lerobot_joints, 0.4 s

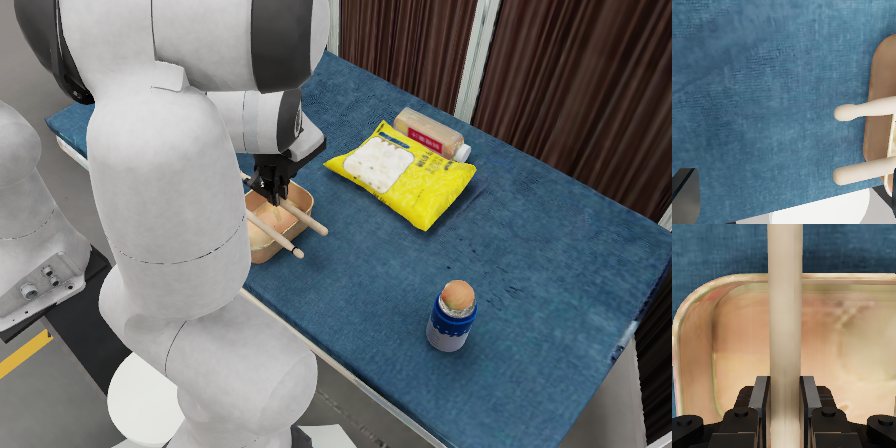R joints 5 4 31 -152 -3 154 83, 340 1 77, -2 1 -100, -100 1 2, 13. L joints 5 -11 -5 -150 -23 123 -26, 363 191 165, -21 -32 -92, -2 -94 33, 85. Camera -134 -541 889, 47 40 -78, 65 -76 0
{"right_j1.pos": 4.9, "right_j2.pos": 3.7, "right_j3.pos": 30.8, "right_j4.pos": -151.8, "right_j5.pos": -2.5, "right_j6.pos": 154.3, "right_j7.pos": 83.3, "right_grip.pos": 16, "left_j1.pos": 5.4, "left_j2.pos": -11.0, "left_j3.pos": -4.9, "left_j4.pos": -149.9, "left_j5.pos": -23.4, "left_j6.pos": 123.3, "left_j7.pos": -25.7, "left_grip.pos": 100}

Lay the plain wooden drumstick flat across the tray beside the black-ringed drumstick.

{"right_j1.pos": 5.1, "right_j2.pos": 4.8, "right_j3.pos": 30.3, "right_j4.pos": -151.8, "right_j5.pos": -5.4, "right_j6.pos": 155.6, "right_j7.pos": 86.0, "right_grip.pos": 41, "left_j1.pos": 5.4, "left_j2.pos": -11.0, "left_j3.pos": -4.9, "left_j4.pos": -149.9, "left_j5.pos": -23.4, "left_j6.pos": 123.3, "left_j7.pos": -25.7, "left_grip.pos": 100}
